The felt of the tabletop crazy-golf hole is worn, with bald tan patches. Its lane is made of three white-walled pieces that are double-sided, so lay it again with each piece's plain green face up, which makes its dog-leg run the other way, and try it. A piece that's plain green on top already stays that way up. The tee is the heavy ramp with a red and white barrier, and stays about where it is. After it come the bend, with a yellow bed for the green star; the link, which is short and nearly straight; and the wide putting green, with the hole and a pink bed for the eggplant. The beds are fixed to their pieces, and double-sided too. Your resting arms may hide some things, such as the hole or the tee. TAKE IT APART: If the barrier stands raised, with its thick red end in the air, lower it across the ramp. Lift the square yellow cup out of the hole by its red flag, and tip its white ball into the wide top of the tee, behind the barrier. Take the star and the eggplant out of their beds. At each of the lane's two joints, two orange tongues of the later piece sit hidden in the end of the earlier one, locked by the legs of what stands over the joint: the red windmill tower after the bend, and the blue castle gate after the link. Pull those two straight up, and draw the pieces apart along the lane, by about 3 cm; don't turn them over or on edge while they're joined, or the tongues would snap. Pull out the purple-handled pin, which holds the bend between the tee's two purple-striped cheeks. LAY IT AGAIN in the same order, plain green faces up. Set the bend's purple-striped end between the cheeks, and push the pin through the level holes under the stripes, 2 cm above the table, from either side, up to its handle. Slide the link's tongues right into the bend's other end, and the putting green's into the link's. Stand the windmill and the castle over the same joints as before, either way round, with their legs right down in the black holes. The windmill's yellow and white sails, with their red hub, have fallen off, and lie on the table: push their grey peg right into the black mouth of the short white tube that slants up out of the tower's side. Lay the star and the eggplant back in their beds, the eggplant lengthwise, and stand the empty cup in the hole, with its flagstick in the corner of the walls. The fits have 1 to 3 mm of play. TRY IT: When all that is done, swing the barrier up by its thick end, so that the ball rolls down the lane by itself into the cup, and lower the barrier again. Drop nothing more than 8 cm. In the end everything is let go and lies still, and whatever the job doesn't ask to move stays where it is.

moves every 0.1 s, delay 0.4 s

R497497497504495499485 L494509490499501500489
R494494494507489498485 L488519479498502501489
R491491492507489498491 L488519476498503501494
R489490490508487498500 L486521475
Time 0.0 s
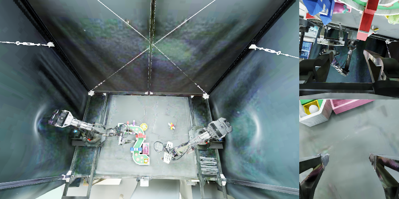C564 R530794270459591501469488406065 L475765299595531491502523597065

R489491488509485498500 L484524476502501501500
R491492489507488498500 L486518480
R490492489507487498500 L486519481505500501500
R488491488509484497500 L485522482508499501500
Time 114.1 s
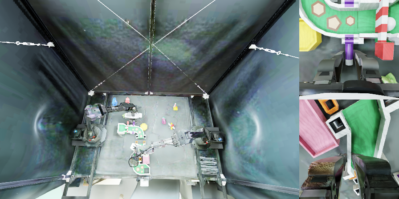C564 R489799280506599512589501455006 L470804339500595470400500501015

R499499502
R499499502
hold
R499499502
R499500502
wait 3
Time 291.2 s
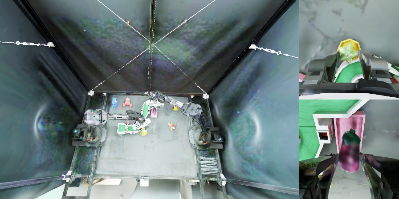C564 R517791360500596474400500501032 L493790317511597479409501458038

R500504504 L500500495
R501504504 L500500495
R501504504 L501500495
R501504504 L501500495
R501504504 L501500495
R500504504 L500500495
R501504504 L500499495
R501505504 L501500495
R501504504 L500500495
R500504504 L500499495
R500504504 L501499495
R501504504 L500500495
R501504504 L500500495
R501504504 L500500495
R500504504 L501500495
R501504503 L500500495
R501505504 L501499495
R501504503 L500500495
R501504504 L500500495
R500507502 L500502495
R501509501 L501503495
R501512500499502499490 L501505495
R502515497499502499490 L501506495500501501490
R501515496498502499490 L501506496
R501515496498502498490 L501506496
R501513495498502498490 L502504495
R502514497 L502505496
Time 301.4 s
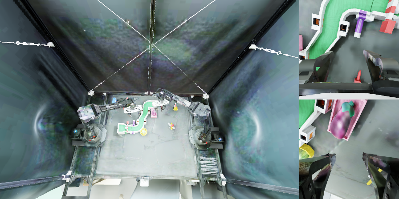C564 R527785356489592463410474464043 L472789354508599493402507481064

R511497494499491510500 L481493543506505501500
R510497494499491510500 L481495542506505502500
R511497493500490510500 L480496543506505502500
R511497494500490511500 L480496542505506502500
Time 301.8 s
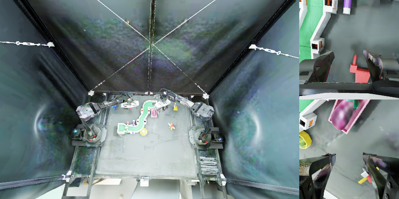C564 R531784354484590460420465452043 L464789367506600498401506489064

R510497495500491510500 L482497538504504502500
R512497494501491512500 L486502533504503501500
R514498492501489514500 L489508529504503501500
R515498491502488515500 L494505520504502500500
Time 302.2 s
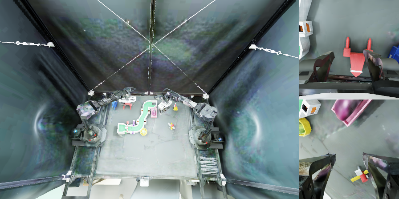C564 R535784352479588458432456441043 L457789379503600503400503498064

R515499492503488515500 L498498513503500499500
R515499490504488515500 L500495508
R515499490504488516500 L501495507
R515500490504488516500 L501495506
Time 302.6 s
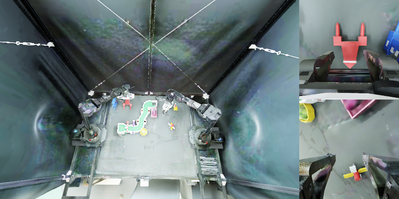C564 R539783349472586457449449431043 L452792388501600505400501503064

R515500491505489515500 L500495506
R516501491505490515500 L500495506
R516501489506490515500 L500495507
R516502490507490515500 L500495506
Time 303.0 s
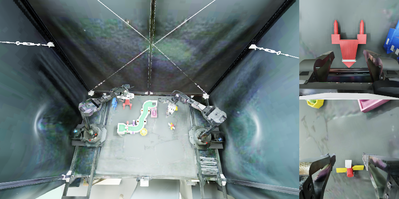C564 R545783346464583457473447420043 L452792389501600506400501503064

R516503490507490515500 L500495507
R516504490508491514500 L500495507
R516504490508492514500 L501495507
R516505490509492514500 L500495507
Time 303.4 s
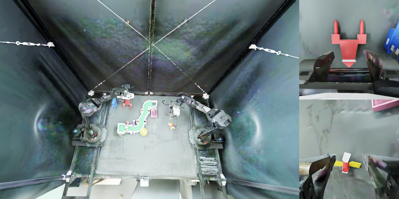C564 R551783343456579459496452412043 L452792389501600506400501503064

R516506489509492513500 L500495506
R516508489509492512500 L500496505
R516509489510492512500 L501496503
R515513489510493512500 L501496503
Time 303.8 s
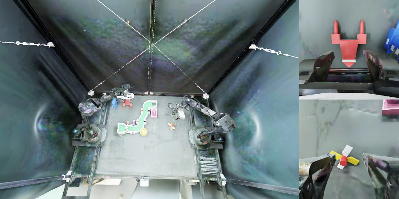C564 R556783340447576463517466407043 L452792390501600506400501503064

R513515490509495510500 L501496503
R509513491505497507500 L501496503
R504512492501499504500 L501496503
R500512493499500503500 L501497503
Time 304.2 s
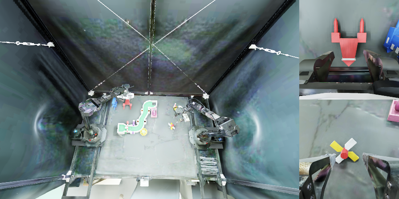C564 R562785337440573468533486407043 L452792390501600506400501502064

R498512493498500502500 L501497503
R498513493 L501497503
R498512492497500500500 L500497502
R498512491 L500497502
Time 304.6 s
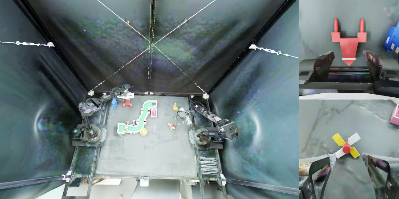C564 R565789335436572472539500408043 L452792390501600506400501502064

R498512490497499500500 L500497502
R498509492497499500500 L501497502
R498507493496499500500 L501497502
R499505493495500500500 L501498502
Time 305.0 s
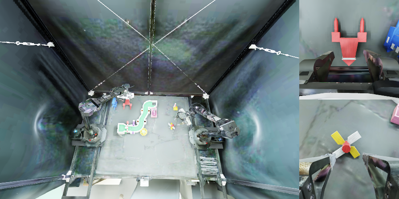C564 R565791334435571474539503408043 L452792390501600507400501502064

R499505493495500500500 L500498501
R499504494496500500500 L500498501
R499504494496500499500
R500504494495500499500 L500498501
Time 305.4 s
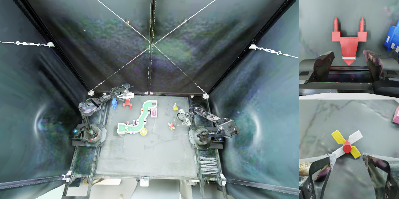C564 R564793334435571474540504409043 L452792391502600507400501502064

R500504494496500499500 L500498501
R499504494495500500500 L500498501
R499504494496500500500
R499504494496500500500 L500498501
R500504494495500499500 L500498501
R500504494495500499500 L500498501
R500504494496500499500 L500498501
R499504495496501500500
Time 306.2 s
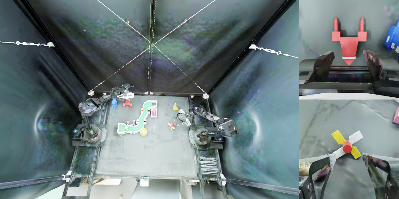C564 R564793333435571474541504409043 L452792391502600507400501502064

R499504495496501500500
R500504494495500499500 L500498501
R500503494496500499500 L500498501
R499503494496500500500 L501498501
R499503495496501500500
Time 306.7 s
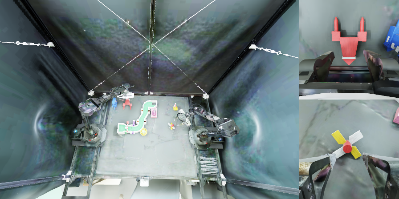C564 R564793333435571474541504409043 L452792391502600507400501502064

R499503494496500500500
R500504494495500499500
R500504494496500499500
R500503495496500500500
